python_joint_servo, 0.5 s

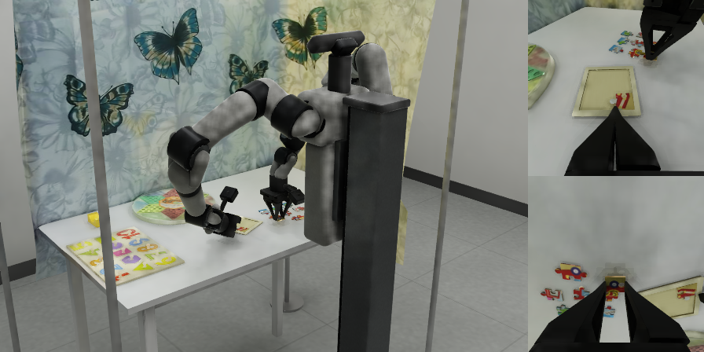R joints -75 30 -109 -110 -36 -2 -51, 252 -28 24, 0 -1 -100, 2 100 -1, 27. L joints -23 76 -73 -111 22 -20 -14, 282 126 16, 31 -79 -53, -94 -35 -3, 0. Camera -1113 1165 818, 72 -60 -34, -64 -77 0
right.servo_j([-1.307, 0.526, -1.903, -1.922, -0.624, -0.038, -0.895])
right.gripper.move(0.027)
left.servo_j([-0.401, 1.331, -1.278, -1.933, 0.383, -0.351, -0.246])
left.gripper.move(0.000)

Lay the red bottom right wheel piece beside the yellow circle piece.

right.servo_j([-1.297, 0.595, -1.947, -1.978, -0.618, 0.076, -0.867])
right.gripper.move(0.022)
left.servo_j([-0.391, 1.330, -1.288, -1.917, 0.379, -0.322, -0.255])
